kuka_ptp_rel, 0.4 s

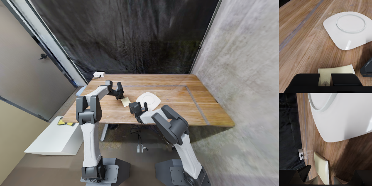R joints 42 131 73 28 22 102, 455 129 25, 84 26 -47, -45 -14 -88, 35. L joints 5 137 111 -39 47 63, 540 199 43, 35 -71 -61, -92 -39 -7, 0. Camera 30 15 650, 69 3 -72, 2 -100 -2

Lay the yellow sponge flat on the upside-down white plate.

R: PTP_REL {A1 -0.05, A2 0.06, A3 0.11, A4 -0.02, A5 -0.05, A6 -0.04}
R: GRIP(35.2)
L: PTP_REL {A1 0.02, A2 0.01, A3 -0.19, A4 0.40, A5 0.16, A6 -0.30}
